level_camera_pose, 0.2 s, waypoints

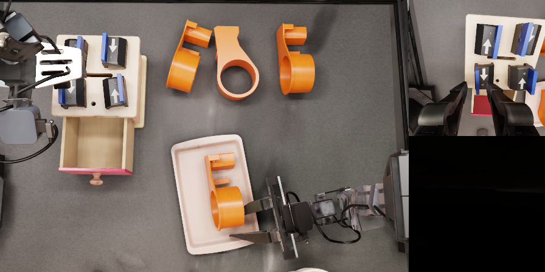R 66 802 -45, -96 18 -20, 21 2 -98, 25. L -232 654 194, 0 100 0, 100 0 5, 28. Camera 833, 2 99 16, 100 -2 0
R517700239404518480521502402025 L442664298500600500600500505028

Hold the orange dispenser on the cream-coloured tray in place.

R521698239404519480520501402026
